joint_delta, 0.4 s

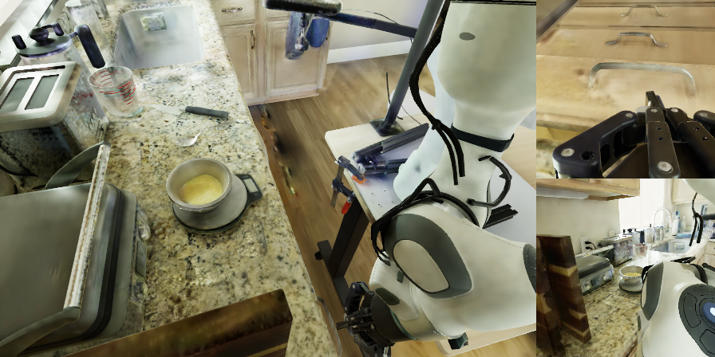R joints 12 18 29 -149 -84 148 122, 327 245 -52, 38 -21 -90, 9 98 -19, 0. Camera 509 365 556, -17 -64 -75, -97 25 0

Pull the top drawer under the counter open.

R510520494511453496541500
